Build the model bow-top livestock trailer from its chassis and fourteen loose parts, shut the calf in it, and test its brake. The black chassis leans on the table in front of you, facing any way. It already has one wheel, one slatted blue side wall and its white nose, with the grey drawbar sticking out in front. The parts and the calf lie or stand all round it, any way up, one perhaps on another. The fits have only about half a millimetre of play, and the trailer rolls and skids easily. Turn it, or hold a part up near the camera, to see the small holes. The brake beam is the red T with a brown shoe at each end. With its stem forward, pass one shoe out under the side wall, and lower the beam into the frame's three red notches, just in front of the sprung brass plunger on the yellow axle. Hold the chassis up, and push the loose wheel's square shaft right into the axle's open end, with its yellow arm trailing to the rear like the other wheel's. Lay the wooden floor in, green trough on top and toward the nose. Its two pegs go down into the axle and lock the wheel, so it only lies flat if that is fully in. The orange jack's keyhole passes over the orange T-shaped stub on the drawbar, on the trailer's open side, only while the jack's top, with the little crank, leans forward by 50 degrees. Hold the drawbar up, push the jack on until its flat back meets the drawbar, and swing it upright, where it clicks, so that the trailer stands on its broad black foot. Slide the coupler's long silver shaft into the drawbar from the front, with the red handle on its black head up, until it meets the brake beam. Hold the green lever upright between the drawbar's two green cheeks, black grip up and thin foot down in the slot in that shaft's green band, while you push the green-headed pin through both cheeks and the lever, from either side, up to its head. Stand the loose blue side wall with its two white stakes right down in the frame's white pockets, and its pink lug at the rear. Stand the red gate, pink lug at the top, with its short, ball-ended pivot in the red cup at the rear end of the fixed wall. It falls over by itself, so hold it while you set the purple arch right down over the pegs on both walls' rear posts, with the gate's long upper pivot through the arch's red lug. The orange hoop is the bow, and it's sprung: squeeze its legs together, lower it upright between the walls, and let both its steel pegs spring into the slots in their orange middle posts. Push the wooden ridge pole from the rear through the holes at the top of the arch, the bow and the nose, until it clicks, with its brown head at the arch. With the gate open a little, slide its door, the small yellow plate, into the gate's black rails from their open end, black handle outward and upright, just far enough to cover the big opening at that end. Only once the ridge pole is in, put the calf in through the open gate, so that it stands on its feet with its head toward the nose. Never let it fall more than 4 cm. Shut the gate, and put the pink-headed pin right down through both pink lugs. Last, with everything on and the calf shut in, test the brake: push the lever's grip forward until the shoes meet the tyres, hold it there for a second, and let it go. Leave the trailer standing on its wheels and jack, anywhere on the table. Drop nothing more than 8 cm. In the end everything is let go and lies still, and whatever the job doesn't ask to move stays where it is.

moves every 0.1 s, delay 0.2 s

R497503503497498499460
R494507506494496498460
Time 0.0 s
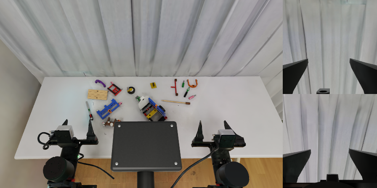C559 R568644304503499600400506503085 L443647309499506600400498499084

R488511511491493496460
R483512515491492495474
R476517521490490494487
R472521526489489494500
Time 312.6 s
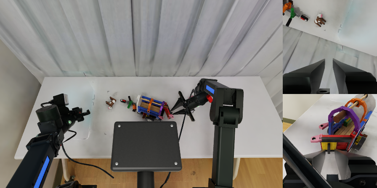C559 R542699338419554476471498596020 L435665328509564577405529488015

R500468476512487488479
R495464472519481482492
R493464471524478478500
R492469475529478475500
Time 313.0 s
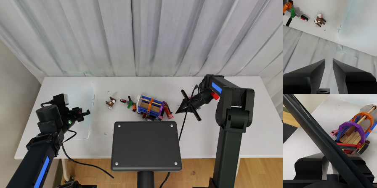C559 R545688332429565473459492591000 L435665328509564577405529488015

R491474481531479474500
R490486492533482474500
R490493500535484475500
R491506514538488477500
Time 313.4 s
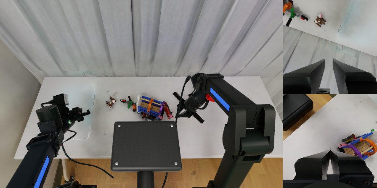C559 R541675321459590487431479569000 L435665328509564577405529488015

R491513525541490478500
R492522535539494482500
R493524541538496486500
R496521540531498491500
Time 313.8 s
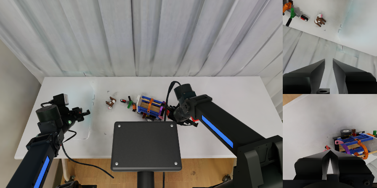C559 R536679321484596524414475544000 L435665328509564577405529488015

R497517537525499494500
R498512528517500497500
R498511518510500499500
R498510512506500500500
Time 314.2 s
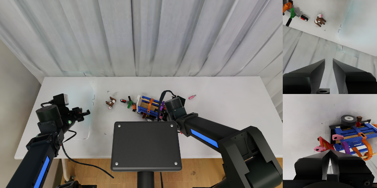C559 R535690331493585553410473533000 L435665328509564577405529488015

R499510508505500500500
R499504506504500500500
R499498506504500500500
R499495507504500500500
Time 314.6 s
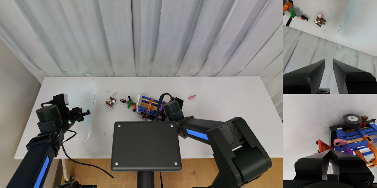C559 R534696333494583556410472532000 L435665328509564577405529488015

R500496506503500500500
R500496505
R500496505
R500497505
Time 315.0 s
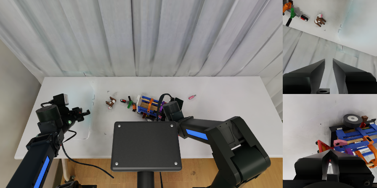C559 R534696333494582557410471532000 L435665328509564577405529488015

R500498503
R500498502
hold
R504500501
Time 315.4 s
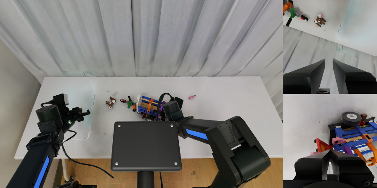C559 R534695334494581558410470531000 L435665328509564577405529488015

R508500502
R512500502500495500500
R513501502500489500500
R513501504500485500500
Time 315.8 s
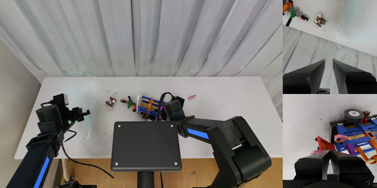C559 R536695335494581559409471531000 L435665328509564577405529488015

R512500506500484500500
R511500507500483500500
R510500509500482500500
R508501510499482500500
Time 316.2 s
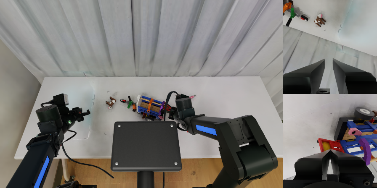C559 R543695338486581557406471517000 L435665328509564577405529488015

R506501511499482500500
R503500512499482500500
R502501512499482500500
R500501512499482501500
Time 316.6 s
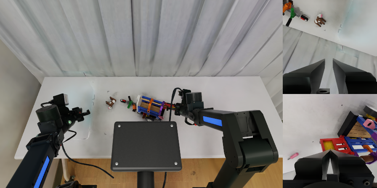C559 R547695344476581554404472498000 L435665328509564577405529488015

R498501512499482501500
R496501512499482501500
R495501510499484501500
R494501505498488501500
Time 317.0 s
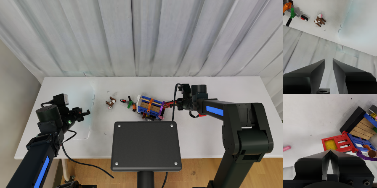C559 R549695351466581548406473478000 L435665328509564577405529488015

R494501503498490501500
R494502503499491502500
R494502503499491502500
R494501503498492502500
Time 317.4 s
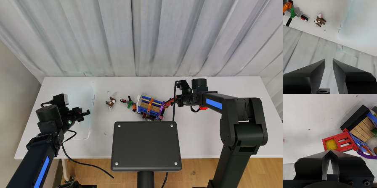C559 R547695355460581542410474465000 L435665328509564577405529488015

R493500503498492502500
R493500501499494502500
R493501499499495502500
R494501498499496503500
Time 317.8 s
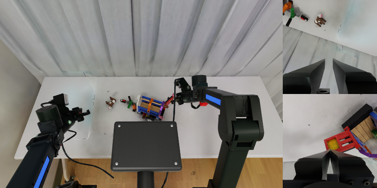C559 R547695358457582539413474458000 L435665328509564577405529488015

R494501498498497503500
R494500497498498503500
R495500497
R495500497
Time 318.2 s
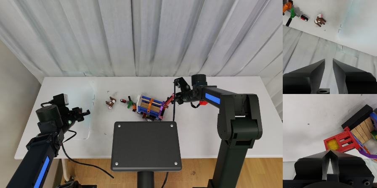C559 R546695358456582537414474455000 L435665328509564577405529488015

R495500497
R497500498
R498500499
hold
